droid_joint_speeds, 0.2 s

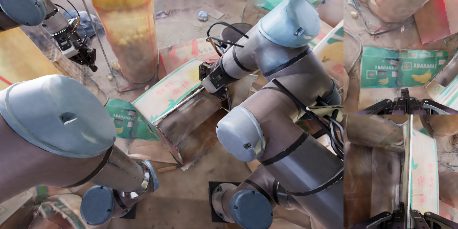R joints -52 -64 -117 -66 93 86, 390 -100 521, 27 26 -93, 68 63 38, 5. L joints -59 -100 -84 -99 82 215, 519 365 474, -12 -23 -97, -3 -97 23, 0. Camera 82 0 945, 42 3 -91, 3 -100 -1

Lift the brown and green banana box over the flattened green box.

[-0.11, -0.04, 0.04, -0.05, 0.15, -0.37, 1.00, 0.00, 0.00, 0.00, 0.00, 0.00, 0.00, 1.00]
